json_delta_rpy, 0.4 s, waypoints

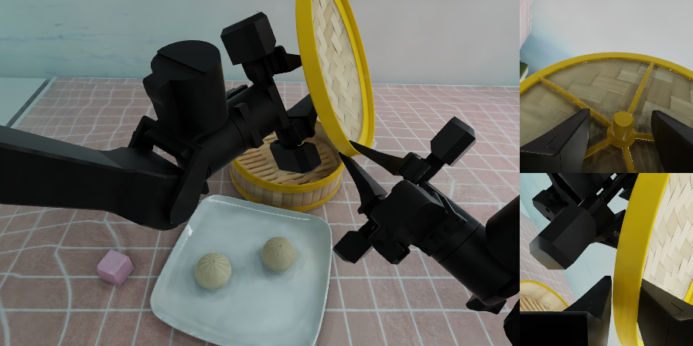R 300 -66 213, 76 63 15, 28 -53 80, 11. L 386 -23 268, 69 -71 11, 28 41 87, 39. Camera -4 53 475, 72 -2 -70, -1 -100 3

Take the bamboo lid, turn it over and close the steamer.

{"right": {"position": {"x": 0.0, "y": -0.1, "z": 0.0}, "grip": 0.00}, "left": {"position": {"x": -0.2, "y": -0.2, "z": -0.1}, "grip": 0.00}}
